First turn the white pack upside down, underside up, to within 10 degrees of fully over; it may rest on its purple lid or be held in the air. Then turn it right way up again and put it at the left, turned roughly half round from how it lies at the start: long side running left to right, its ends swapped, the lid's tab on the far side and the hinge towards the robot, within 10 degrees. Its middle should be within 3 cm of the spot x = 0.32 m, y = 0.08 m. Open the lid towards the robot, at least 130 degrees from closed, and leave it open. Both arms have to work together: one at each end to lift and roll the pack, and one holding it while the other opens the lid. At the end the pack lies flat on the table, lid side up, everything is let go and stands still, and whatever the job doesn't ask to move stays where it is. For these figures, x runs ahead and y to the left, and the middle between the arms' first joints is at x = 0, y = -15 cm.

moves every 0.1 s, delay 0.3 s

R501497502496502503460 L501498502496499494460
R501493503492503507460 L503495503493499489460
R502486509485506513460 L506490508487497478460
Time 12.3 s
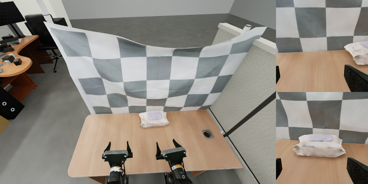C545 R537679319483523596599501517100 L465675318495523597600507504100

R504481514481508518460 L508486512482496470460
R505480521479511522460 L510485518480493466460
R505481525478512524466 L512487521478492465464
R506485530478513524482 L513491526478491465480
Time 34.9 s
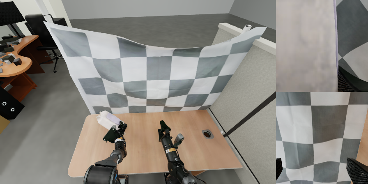C545 R529664338482501598501600499099 L455688352479536591551425542068

L494519505505485476490
L495518504502489487490
L495512504502493495490
L496508504502495498490
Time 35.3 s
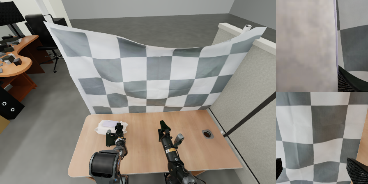C545 R529664338482501598501600499099 L454697352475543587506411546068

L497507501501496497490
L497506498500497497490
L498506496499497497490
L498505496499497497490
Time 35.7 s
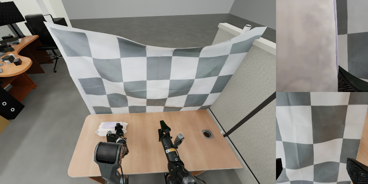C545 R529664338482502598500600499099 L453700354473542587504410544068

L498505496499497497490
L498505496499497497490
L498505496499498497490
L498505497499498497490
L499505497499498498490
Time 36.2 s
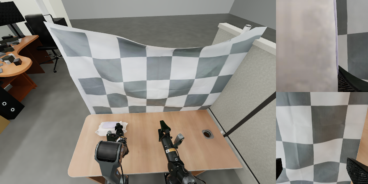C545 R529664338482502598500600499099 L453700354473542587504410544068

L498504497
L499504497
L499504497
L499504497
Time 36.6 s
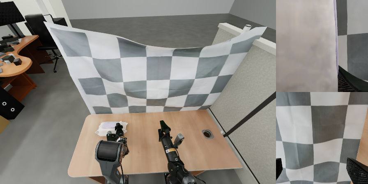C545 R529664338482502598500600499099 L453700354472541587503410544068

L499503497
L499503498
L499503498
L499503498
L500503498
L500503498
L500503498
L500502498
L500502498
L500502498
L500502498
L500502499
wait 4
R496499502500499500460 L501501498499500500533
R492499504499497499460 L501501497499500500533
R483498507498494499460 L504500490499501499527
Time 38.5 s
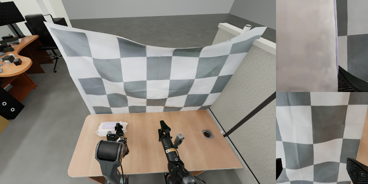C545 R529664338482502598500600499099 L453700354472541587502410544068

R474496510497491499460 L508492489501504501508
R463498512495488498460 L512496478496508498500
R456500514494485498466 L514496471494511496500
R449504514492483497482 L516495471489515495500
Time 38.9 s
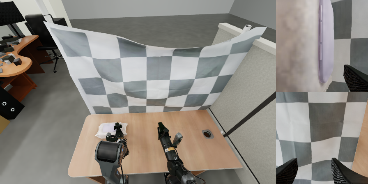C545 R526664339478505597502600495034 L453701350471544585498411545099

R444507514491481497500 L518493473487518495500
R440512512490481495500 L513485485484516496500
R439515510489481495500 L505476497482512497500
R440520508488481493500 L492466508481509497500
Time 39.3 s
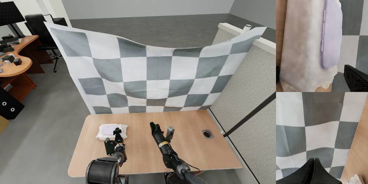C545 R511666344462515591507599487000 L456702338485557581491418557099

R441522506488482493500 L481461512480507498500
R444526503489483493500 L474464514477507501500
R447528501489484492500 L468470515475506503500
R453528499490486492500 L464479516472505510500
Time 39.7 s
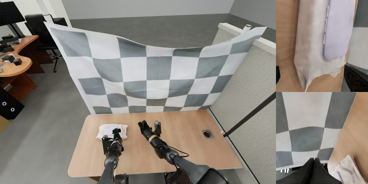C545 R491674347446531579519595475000 L456697337498577564487437576099

R457527499491488492500 L462485517471504515500
R465525498493490493500 L465490518474502517500
R471522497494492494500 L469493519478501517500
R479515497496494496500 L477494518485502513500
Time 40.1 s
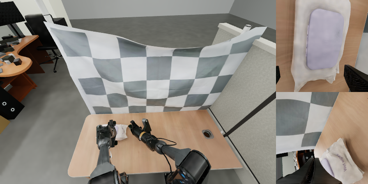C545 R476684347438545564532589468000 L447691341499594534490466594099

R485509498497495497500 L482494518491502509500
R491503500498497498500 L488492515497504506500
R495500500 L492491513501504505500
R497498500 L494490511503504504500
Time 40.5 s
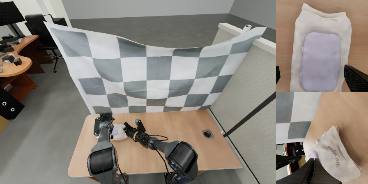C545 R469691346437552557539585466000 L441692344489599511491488599099

R498498500 L494489511504505504500
R499497501 L494489511504505504500
R499497501 L494489511504505504500
R499497500 L495491509503504504500
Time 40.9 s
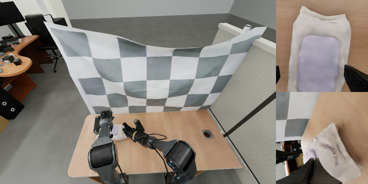C545 R467692346436554555541584465000 L440693345489599507490491599099

R499498500 L496494505502503503500
L498497503
R500498500 L499498502
L500499501
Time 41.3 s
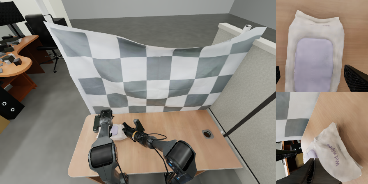C545 R467692346437554555541584465000 L438691347486598510494489599099

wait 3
R492506504 L500503501495502502500
R485513507500498501500 L499507502489505505500
R485518507 L499514502488505505500
R489519506 L499520499488503505500
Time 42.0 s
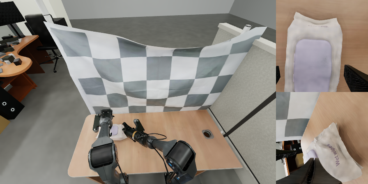C545 R467691346436554555541584465000 L438690348485598510495489599099

R493514504 L499519498492501503500
R496509503 L499515497495500501500
R497505502 L499511497
R498503502 L500510498
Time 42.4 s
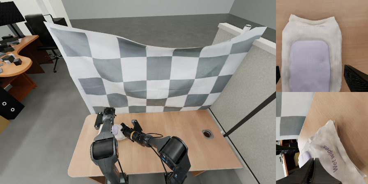C545 R463698347436555553542584465000 L438695350480598500502500600099

R499503501 L500509497
R499502501 L500507497
R499502501 L500506497
R500502501 L500506497
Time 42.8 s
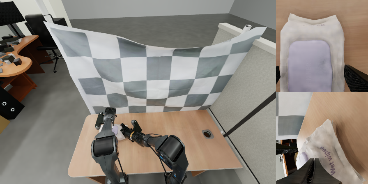C545 R463699348435554554542584466000 L438696350479598499502502600099

R500502501 L500506497
L500505498
L500503499
hold
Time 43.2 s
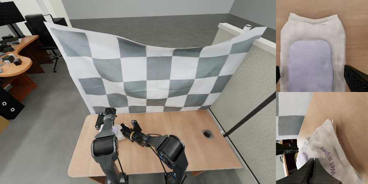C545 R462699348435554554542584466000 L438697349480598498502502600099

hold
hold
R500507499 L499501500500499500468
R500512499 L499501500500499500468
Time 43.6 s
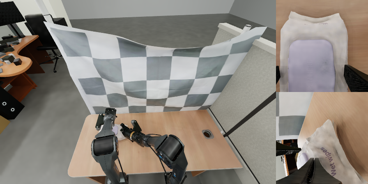C545 R462699348435553554541585466000 L438698349480598498501503600099

R501513499 L500501499500499500481
R502516498 L501504498499499500494
R503515497498500497500 L501504498
R503515497498500497500 L501503498
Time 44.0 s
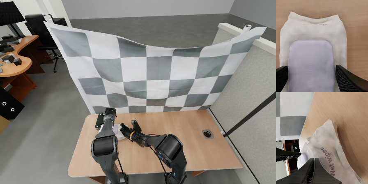C545 R462699349434551555539586468000 L438697350479598499501501600071

R503515496497500496500 L501502497504500499500
R504514496497500496500 L501500497509500499507
R504514496497500496500 L501497497516500499500
R504514496497500496500 L502494497522500499500
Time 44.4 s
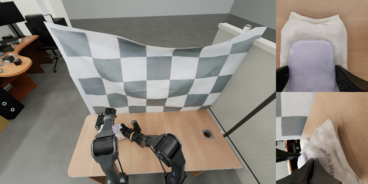C545 R461699349433549556538587469000 L438697350479598500501500600071

R504513496497500496500 L502492496529501499500
R504512496497500496500 L501491495534501500500
R504511496497500497500 L501490493537500500500
R503511497497500497500 L502490492537500500500
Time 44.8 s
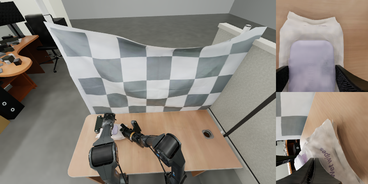C545 R461700349433549556538587469000 L438695349479595523500476597071

R503509497498500497500 L502492492532500500500
R503509497498500498500 L502494493526500500500
R503509497498500498500 L501497495515500501500
R503508497498500498500 L501499496507501501500
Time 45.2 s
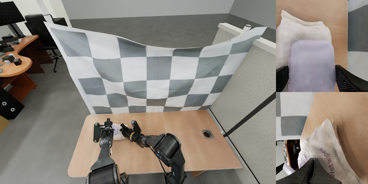C545 R461700349433549556538587469000 L438692346478576560500438578071

R503508497498500498500 L501500497
R503508497498500497500 L501501498
R503509497498500497500 L501501498
R503509497498500497500 L501501498
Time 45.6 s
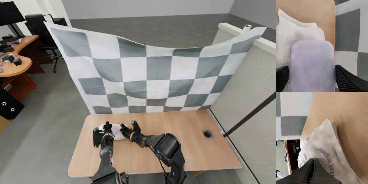C545 R461700349433549556538587469000 L438691345477568570500428569071

R503508497498500498500 L501501498
R503508497498500498500 L501501498
R503508497498500498500 L501501498
R503508497498500497500 L501501498
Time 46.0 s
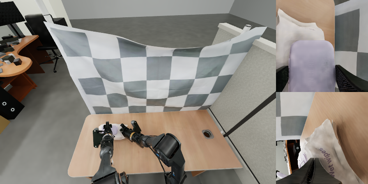C545 R461700349433549556538587469000 L438691345477567570500428569071

R503509497498500497500 L501501498
R503508497498500498500 L501501498
R503508497498499497500 L501501499
R503508497498500498500
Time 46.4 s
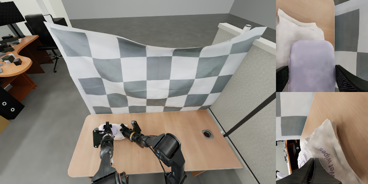C545 R461700349433549556538587469000 L438691345477567571500427569071

R503508497498500498500 L501495497497500500527
R503508497498500498500 L501489495496499501527
R503508497498500497500 L499485497489498500515
R503508497498500497500 L497484499482496499500
R503508497498500498500 L496481512478497499500
R503509497498499498500 L496483521475498499500
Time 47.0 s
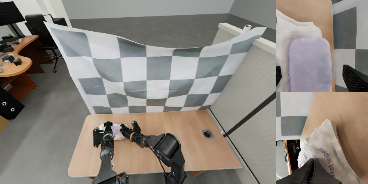C545 R461700349433549556538587469000 L439691342477573565502434575096

R503508497498500497500 L497495521471499498500
R503508497497500498500 L497503519469498498500
R503508497498500497500 L498510510473498499500
R503508497497500498500 L498513503477497499500
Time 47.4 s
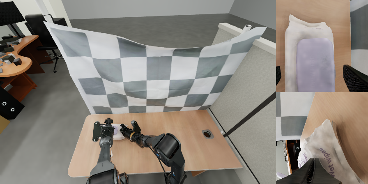C545 R461700349433549556538587469000 L439689344478588542502457590096

R503509497498500497500 L497506494487497500500
R503508497498500498500 L496497489494497500500
R503508497498500498500 L496485486
R503508497498499497500 L496478483503497501500
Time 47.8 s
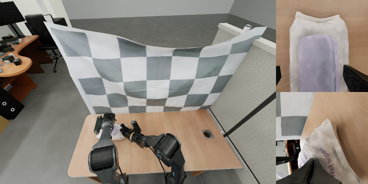C545 R461700349433549556538587469000 L439695344480598507503494600096

R503508497498499497500 L495475477505497501500
R503509497497500498500 L495475472505496501500
R503509497497500498500 L495484466505496500500
R503508497498500498500 L496492462505496500500
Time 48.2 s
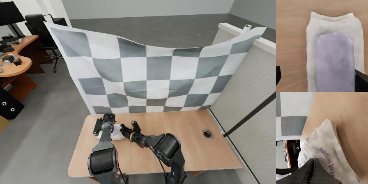C545 R461700349433549556538587469000 L440691336480598504504497600096

R503498497498500498500 L497504463505496500500
R503488497498499497500 L497512466506496500500
R510477492497500497500 L496499481511497500500
R516465487 L495483496517497500500
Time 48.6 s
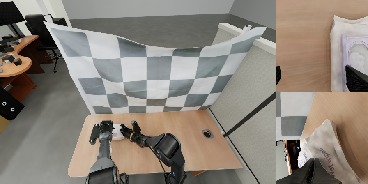C545 R461700349433549556538587469000 L440689323480598504504497600096

R521458482 L495464510525497501500
R522449481504499505500 L495454516531497501500
R513456490506499507500 L495463517525497501500
R504466499506500507500 L495475516516497501500
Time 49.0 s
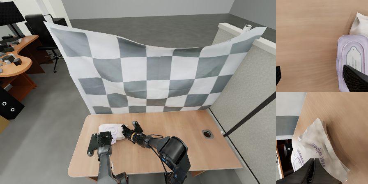C545 R468698343439560552547580462000 L440689312481597511503489599096

R497473504506500507500 L494483514510497502500
R495474505505500507500 L493485514509497502500
R495474506506500507500 L493485514509496502500
R494474506505500508500 L493485514509496502500
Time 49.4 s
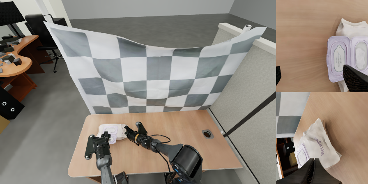C545 R472693339439560552547580463000 L441683312482595525503475597096

R494478505505500507500 L494487511507497502500
R495483504504500505500 L496492507505497501500
R496488503503499503500 L498496503
R497493502 L499499501
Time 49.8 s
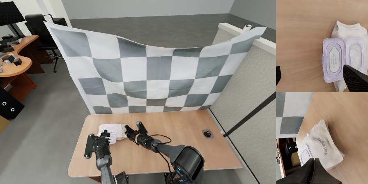C545 R472690340437557553544582464000 L439681315480593530502470595096

R498497501
hold
hold
hold
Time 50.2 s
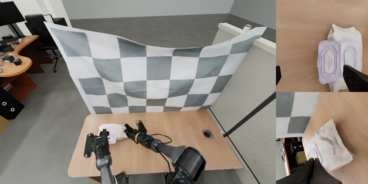C545 R471687341435553554541585466000 L439680316479592532500468595096

hold
hold
hold
hold
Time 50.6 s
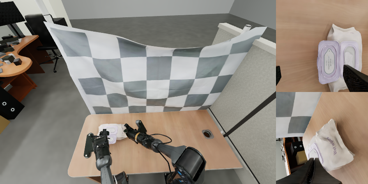C545 R471687341435553554542585467000 L439680316479592532500468595096

hold
hold
hold
hold
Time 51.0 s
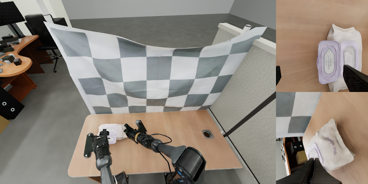C545 R471687341435553554542585467000 L439680316479592532500468595096

hold
hold
hold
hold
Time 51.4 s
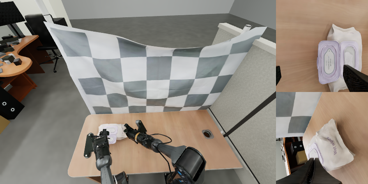C545 R471687341435553554542585467000 L439680316479592532500468595096

done
